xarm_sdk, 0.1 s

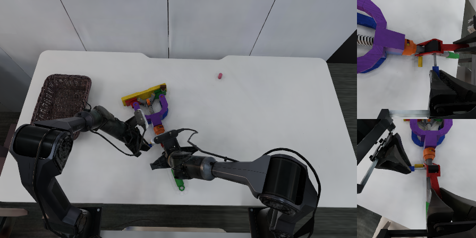R 219 20 89, 39 16 -91, 39 -92 0, 15. L 255 113 70, -16 -60 -79, -84 -34 43, 13. Camera -9 15 903, 41 -3 -91, -1 -100 3
right.set_servo_cartesian([218.9, 19.7, 88.7, 180.0, -24.8, 23.0])
right.set_gripper_position(132)
left.set_servo_cartesian([254.7, 113.4, 70.1, 151.5, -26.3, -54.1])
left.set_gripper_position(112)

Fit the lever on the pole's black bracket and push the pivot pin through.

right.set_servo_cartesian([220.0, 19.6, 87.3, 179.8, -24.6, 22.2])
right.set_gripper_position(0)
left.set_servo_cartesian([256.6, 109.2, 69.1, 151.3, -26.4, -54.2])
left.set_gripper_position(0)
